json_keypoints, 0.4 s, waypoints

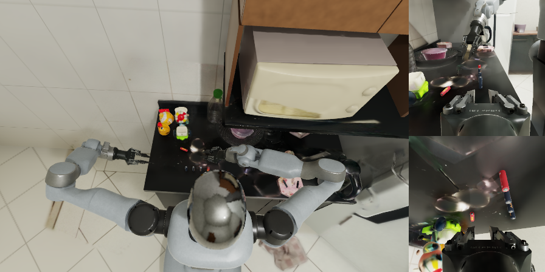R 419 44 103, 25 73 -64, -94 33 1, 28. L 359 337 123, 0 -95 -30, -100 0 0, 28. Camera -113 34 1262, 49 1 -87, 6 -100 2
{"right": {"points": [389.1, -43.8, 179.2, 441.9, 35.8, 102.7, 396.3, 51.9, 103.2]}, "left": {"points": [358.2, 451.2, 158.9, 334.3, 336.6, 123.1, 382.7, 336.7, 123.2]}}

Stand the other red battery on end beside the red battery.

{"right": {"points": [447.3, 39.2, 127.1, 500.8, 119.7, 52.0, 455.1, 135.6, 52.1]}, "left": {"points": [358.3, 451.2, 159.0, 334.3, 336.6, 123.2, 383.1, 336.8, 123.3]}}
